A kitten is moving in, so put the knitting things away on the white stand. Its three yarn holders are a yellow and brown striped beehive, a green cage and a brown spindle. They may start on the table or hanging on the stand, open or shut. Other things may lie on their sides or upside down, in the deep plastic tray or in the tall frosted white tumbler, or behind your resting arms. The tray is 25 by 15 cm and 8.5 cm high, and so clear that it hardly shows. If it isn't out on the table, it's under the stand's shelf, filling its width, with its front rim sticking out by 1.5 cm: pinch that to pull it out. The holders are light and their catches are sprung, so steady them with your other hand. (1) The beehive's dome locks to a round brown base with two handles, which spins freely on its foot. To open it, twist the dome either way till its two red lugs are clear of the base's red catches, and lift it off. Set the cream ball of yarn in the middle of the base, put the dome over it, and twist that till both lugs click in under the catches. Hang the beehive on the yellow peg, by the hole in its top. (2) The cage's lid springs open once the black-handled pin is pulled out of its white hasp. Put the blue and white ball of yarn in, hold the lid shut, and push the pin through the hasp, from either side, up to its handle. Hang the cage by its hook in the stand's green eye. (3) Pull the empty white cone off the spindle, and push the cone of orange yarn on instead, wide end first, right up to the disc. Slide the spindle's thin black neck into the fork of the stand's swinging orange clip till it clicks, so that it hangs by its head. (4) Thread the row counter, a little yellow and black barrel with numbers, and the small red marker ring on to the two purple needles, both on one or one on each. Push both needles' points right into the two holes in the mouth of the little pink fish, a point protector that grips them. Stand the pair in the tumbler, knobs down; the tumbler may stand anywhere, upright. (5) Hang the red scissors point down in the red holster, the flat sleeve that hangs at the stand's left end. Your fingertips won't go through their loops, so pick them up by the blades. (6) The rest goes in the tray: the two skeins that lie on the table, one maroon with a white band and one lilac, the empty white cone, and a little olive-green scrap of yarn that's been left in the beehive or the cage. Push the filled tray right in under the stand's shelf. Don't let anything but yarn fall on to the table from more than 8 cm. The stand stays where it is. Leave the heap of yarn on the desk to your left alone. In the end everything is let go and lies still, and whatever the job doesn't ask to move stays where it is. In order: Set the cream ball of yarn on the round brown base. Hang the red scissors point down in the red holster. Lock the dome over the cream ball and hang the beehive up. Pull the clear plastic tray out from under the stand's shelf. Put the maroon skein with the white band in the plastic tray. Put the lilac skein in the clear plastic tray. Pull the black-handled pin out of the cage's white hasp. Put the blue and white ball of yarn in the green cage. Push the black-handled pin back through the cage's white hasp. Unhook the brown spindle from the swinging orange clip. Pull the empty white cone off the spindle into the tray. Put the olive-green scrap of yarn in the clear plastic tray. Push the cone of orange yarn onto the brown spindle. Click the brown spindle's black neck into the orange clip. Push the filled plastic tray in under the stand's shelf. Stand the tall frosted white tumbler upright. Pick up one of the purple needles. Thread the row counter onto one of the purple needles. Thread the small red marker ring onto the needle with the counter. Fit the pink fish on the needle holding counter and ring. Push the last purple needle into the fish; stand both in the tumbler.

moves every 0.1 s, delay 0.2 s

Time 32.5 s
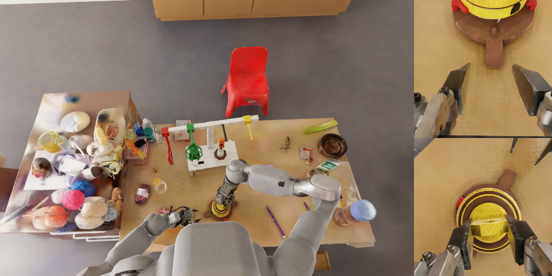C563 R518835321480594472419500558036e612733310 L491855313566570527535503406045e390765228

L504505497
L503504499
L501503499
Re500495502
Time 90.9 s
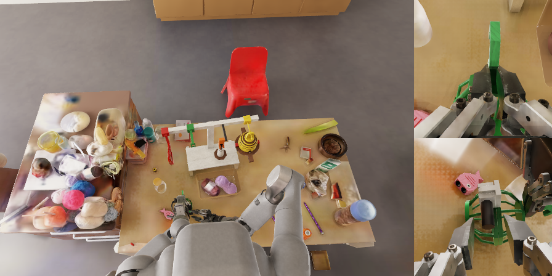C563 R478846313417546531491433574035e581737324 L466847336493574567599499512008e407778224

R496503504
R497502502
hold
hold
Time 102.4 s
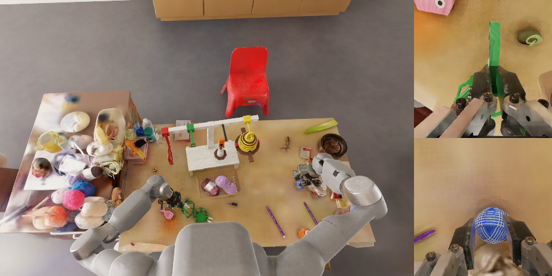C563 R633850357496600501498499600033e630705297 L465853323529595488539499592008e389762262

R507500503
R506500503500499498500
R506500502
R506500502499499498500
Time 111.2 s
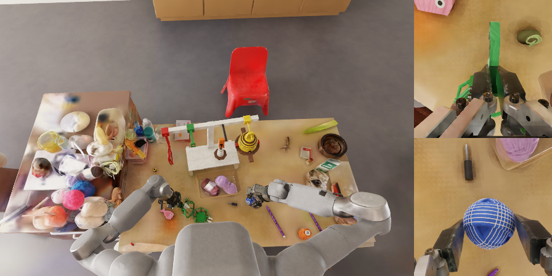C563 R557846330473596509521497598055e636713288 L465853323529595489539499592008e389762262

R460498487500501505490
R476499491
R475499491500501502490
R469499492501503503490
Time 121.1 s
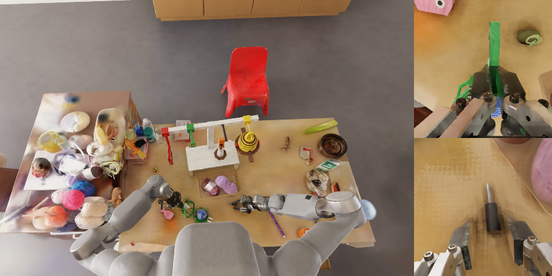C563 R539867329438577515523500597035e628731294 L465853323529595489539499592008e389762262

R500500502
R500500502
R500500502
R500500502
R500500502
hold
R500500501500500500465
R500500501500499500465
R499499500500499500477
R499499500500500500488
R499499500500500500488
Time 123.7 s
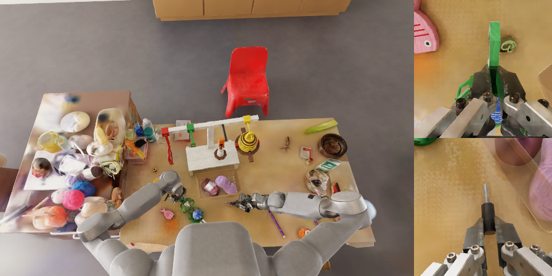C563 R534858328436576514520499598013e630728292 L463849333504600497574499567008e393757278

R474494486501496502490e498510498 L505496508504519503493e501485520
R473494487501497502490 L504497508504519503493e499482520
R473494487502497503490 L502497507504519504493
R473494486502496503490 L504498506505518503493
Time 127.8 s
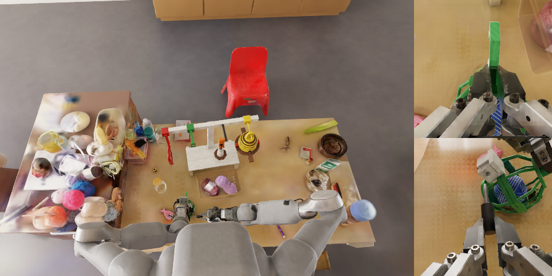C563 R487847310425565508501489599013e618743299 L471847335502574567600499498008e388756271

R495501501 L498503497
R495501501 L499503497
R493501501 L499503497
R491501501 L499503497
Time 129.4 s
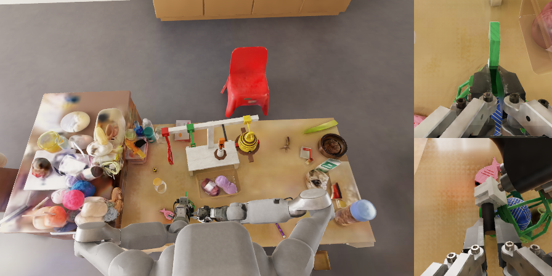C563 R477847310425566508501489599013e611748302 L471847335501574567600500499008e388756271

L501503497
L501503497
L501503497
L501503497
L501503497
L501503497
L501503497
L501503497
L501503497
L501503497
R499501500499500500518 L501503497
R499501500499500500518 L501503497
R499501500500500500514 L501503497
R501501500500501500505 L501502497
L500502497
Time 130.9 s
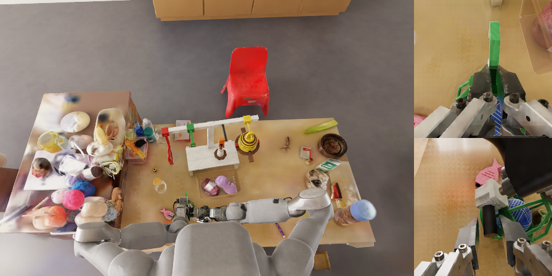C563 R476847310425565508501489599029e610749302 L471847335501574567600500499008e388756271

L500503497
L501503497
R512490501 L501502497
R523480502 L500502497
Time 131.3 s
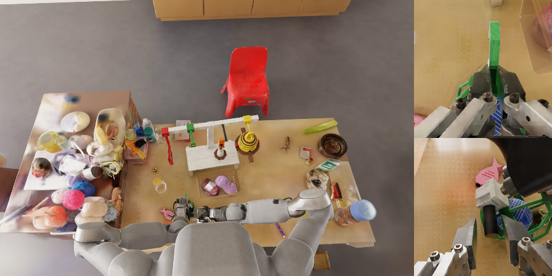C563 R476848310425565508502489599029e612748301 L471847335501574567600500499008e388756271

R529476504500502500500 L500502497
R520484502 L501502497
R519479515501507502500 L498481500502500500493
R523468530501513504500e529486475 L496460503505499500493
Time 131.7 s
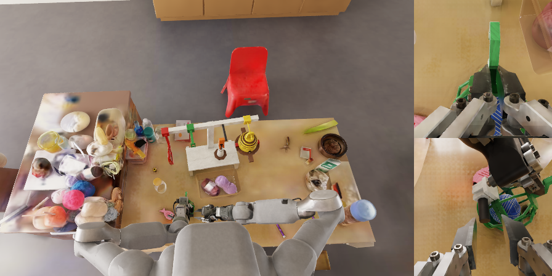C563 R485839311425565511505489599029e621741296 L470847334501575567600500499008e387755270

R525462541501518505500e530485470 L493449514512498500493
R523462542501519506500 L492449522517498500493e492498483
R522463540501518506500 L490455523517497501493e496504481
R523463541502518506500 L493459522517496501493
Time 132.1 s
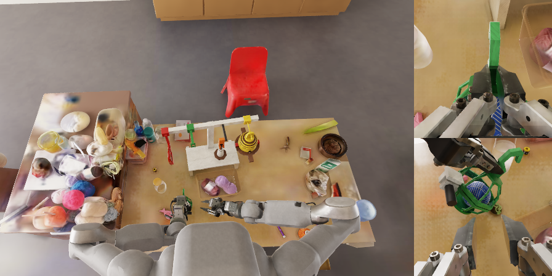C563 R494826325425560528527489596029e629736289 L467831339499564577600501501008e385753268

R522463541502518505500 L502459527518496501493
R522464540501518505500 L509462529517497501493
R521462541501518506500e510495482 L517464533517497501493e522529496
R522461542502518506500e509498484 L520465535518496501493e529536492
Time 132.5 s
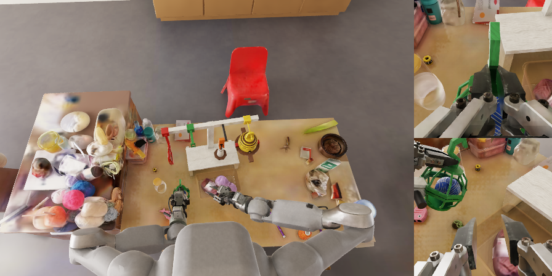C563 R504812342431554549552491585029e635732282 L467815348493544590600503506008e388758265

R522463541502518506500 L521468534517495500493
R521463540502518505500 L519469535517496501493
R521462541502518505500 L521466537518496502493e536529500
R520460542502517506500 L520466537518496502493e540531495
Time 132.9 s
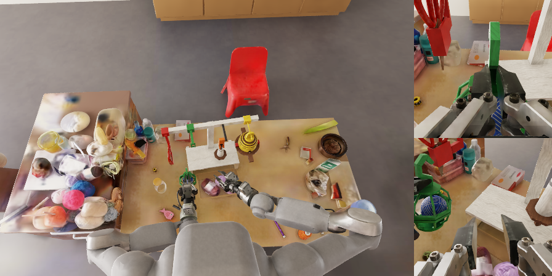C563 R514797359443548567574495567029e637730278 L476802361489520597599502511008e400770265

R516469532502512505500 L510481528511496500493
R509478521502508503500e499505499 L500490521506498500493
R506487514501506502500e498507499 L499490517504499500493e512510489
R503490509500504502500 L501489514504499500493e514513483
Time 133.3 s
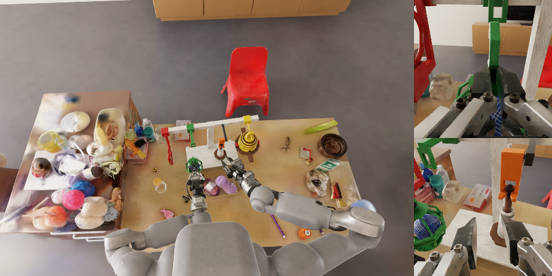C563 R521785372455543578586498551029e637730278 L482794372485504599599501515008e411778265

R503492507500503501500 L499494509502498499493
R502493507501503501500 L498494509502499500493
R501494506 L500492509e508506491
R501495505500501501500 L500491508503500500493e510508488
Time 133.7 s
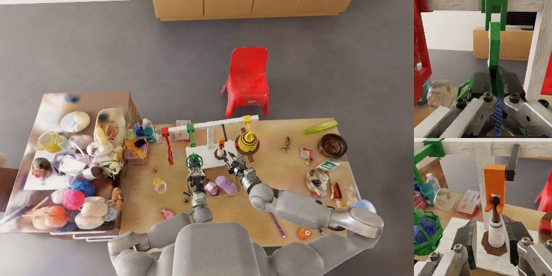C563 R523782375458542581589499546029e636731278 L483793376484502599599501516008e415781261

R502495506500502501500 L498494505
R503495506 L498494506
R502495505500502500500 L501492507503499499493
R502496505 L501492506e510506493
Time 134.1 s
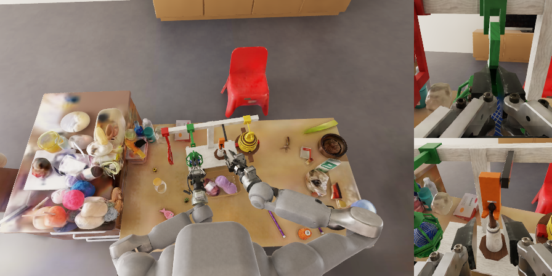C563 R524781376459542581590501545029e636731279 L483792378484500599599502516008e417783259

R499497502 L500492504e507505491
L497496501
L499494502
L500493502
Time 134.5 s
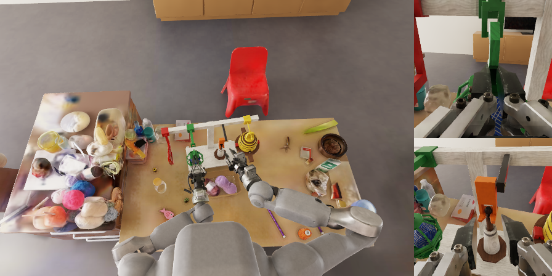C563 R524780377461542582590500543029e636731279 L483792379484499599599501516008e419784257

L500493502
L500493502
L500493502
L500493502
L500494502
L500496501
L500497500
hold
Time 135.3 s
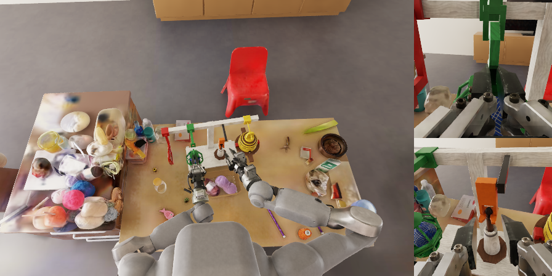C563 R524780378460542582590500543029e636731279 L483791379483498599599500517008e419784257

hold
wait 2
L500499505
L499499509501500500493
L498499512
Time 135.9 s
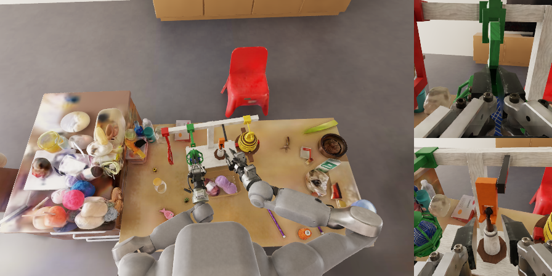C563 R524780378460542582590500543029e636731279 L483790380484498599599500516008e419784258

L497501512e506503499
L499501507e506503496
L497503505
L498503506
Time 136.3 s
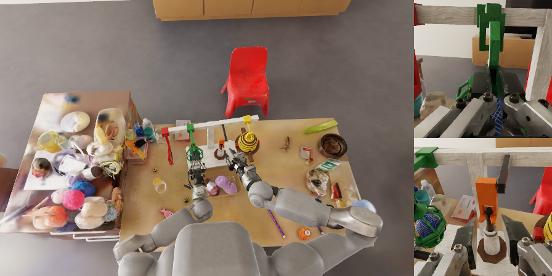C563 R524780378460542582590500543029e636731279 L482789384484496599599500516008e421785259

L498502508
L499501505
L500504502
L500506501
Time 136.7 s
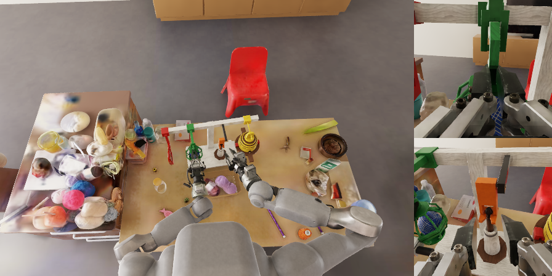C563 R524780378460542582590500543029e636731279 L482790386483497599599500517008e421785259

L500508502
L500507501
L501504500
L501502500
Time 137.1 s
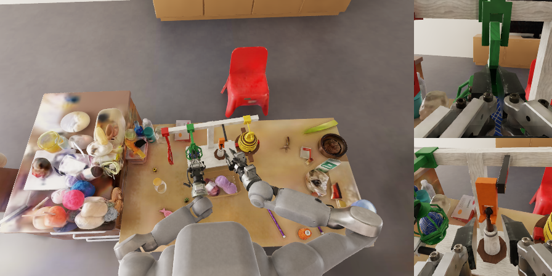C563 R524780378460542582590500543029e636731279 L482792386483497599599500517008e422785259

hold
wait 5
L500500500500500500529
L500500500500500500529
L500501500500500500523
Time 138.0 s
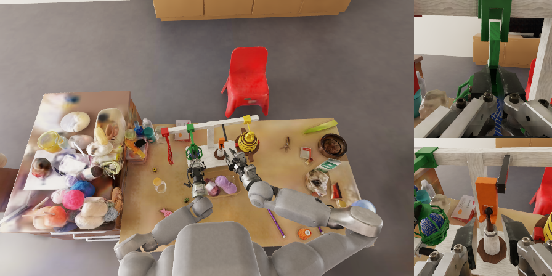C563 R524780378460542582590500543029e636731279 L482792386483497599599500517011e422785259

L500501500500500500508
hold
hold
L500502500
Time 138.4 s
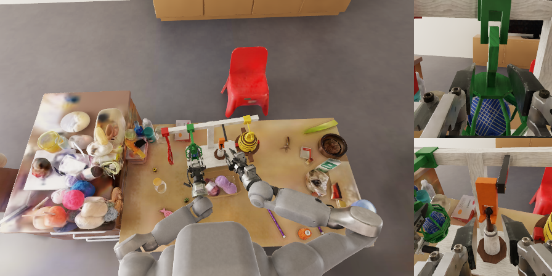C563 R524780378460542582590500543029e636731279 L482792387483496599599500517035e422785259

hold
L503502485
L506502470
L509505462498501500500
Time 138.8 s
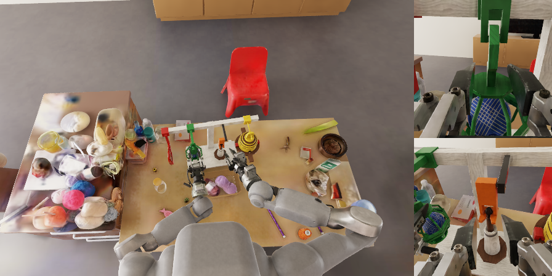C563 R524780378460542582590500543029e636731279 L482791385483496598599500517035e422785258

L505503476e501504477
L507505478496504500500e497502474
L509509472493506500500
L511508469492507501500
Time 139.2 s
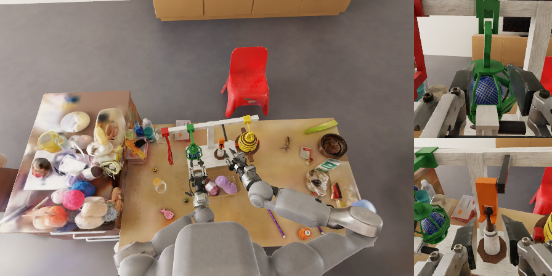C563 R524780378460542582590500543029e636731279 L486794372487500599599501513035e419785249

L514509472490510501500
L517512475488512501500
L516512476487512502500e481490485
L517511477487513501500e482490487
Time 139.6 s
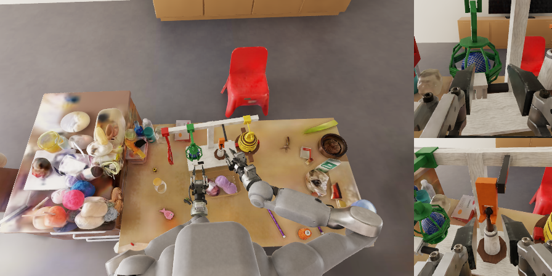C563 R524780378460542582590500543029e636731279 L490798362500513599600505500035e413783243

L516512480487513501500
L516513482487513502500
L519517494489512501500
L521520505491512500500
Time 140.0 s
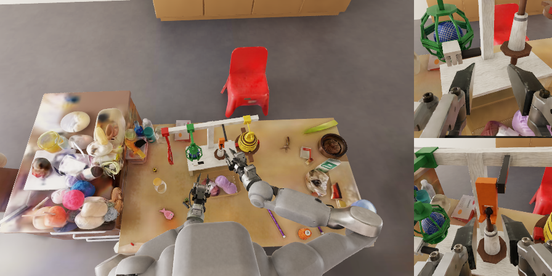C563 R524780378460542582590500543029e636731279 L498805353518534592598506479035e406779241

L512516507495508500500
L506513516
L508517524500501499500e514509510
L510519530501502498500e517510512
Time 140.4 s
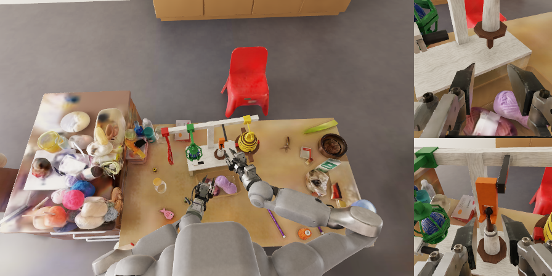C563 R524780378460542582590500543029e636731279 L506812356529540587594503467035e405778246

L503514519
L502514520502499500500
L508515526503500499500
L507519529502500499500
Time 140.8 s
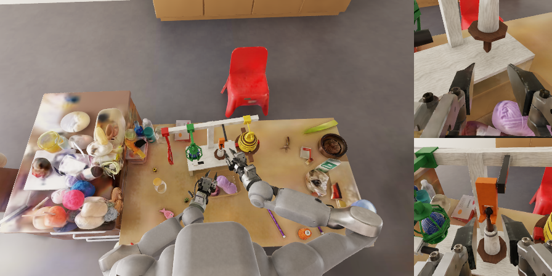C563 R524780378460542582590500543029e636731279 L510816366532537587594501465035e411781250

L502513520
L502511516501500500500
L504509516
L503510515
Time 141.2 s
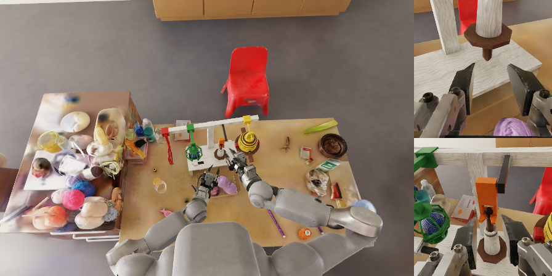C563 R524780378460542582590500543029e636731279 L513822375533534588594500465035e416783255

L502508512501500500500
L501507510e508504501
L501507507e508503500
L500506506500500499500
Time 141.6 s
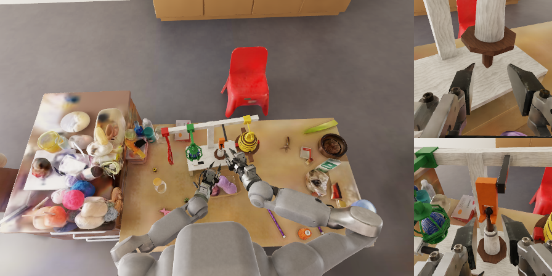C563 R524780378460542582590500543029e636731279 L515824380533533588593501464035e419784257

L500505505
L499504506
L501503506
L501503505
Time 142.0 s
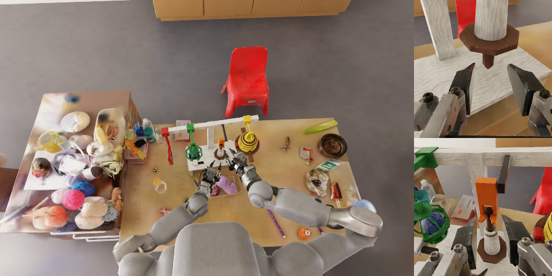C563 R524780378460542582590500543029e636731279 L515826382534532588593500464035e421785258

L499503503
L499501501
hold
hold
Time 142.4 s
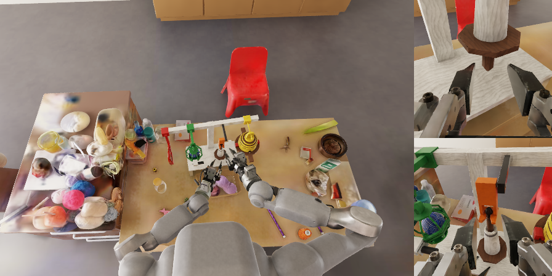C563 R524780378460542582590500543029e636731279 L516826383534532588593500464035e422785259

hold
R496504510501500501519 L503506514501499499500
R492508518501500501519 L507510525
R495507515500501500513 L504509520
R494506515 L500507514501500501500
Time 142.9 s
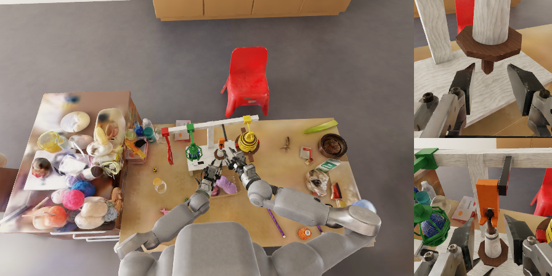C563 R523781381460541582590501543044e634733281 L518828388534531589593499464035e424785261

R493506516 L501506511
R494506515 L502506510
R495505512 L502504508
R496505510 L502503506
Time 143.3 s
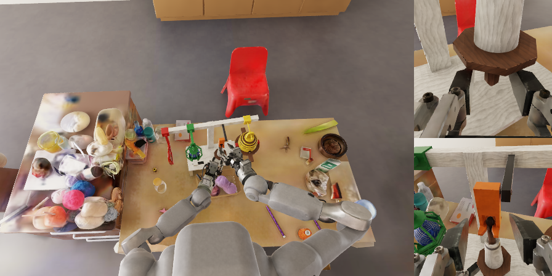C563 R520784386460541582590501543047e631736285 L519830393534530589593500465035e428786265

R497504508 L501503505
R498503507 L501503504
R498502506e496507500 L501503504e499497509
R498502505e497507500 L501502504e498496510
